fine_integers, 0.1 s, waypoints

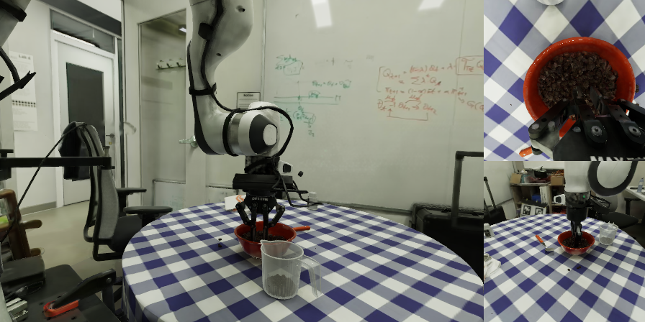R 553 9 38, -2 0 -100, -52 85 1, 21. Camera 30 -375 298, 76 65 -9, 65 -76 2
55281,914,3824,8520,-30058,-101,2144

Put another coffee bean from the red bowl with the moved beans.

55648,784,2831,8260,-30305,-21,2135
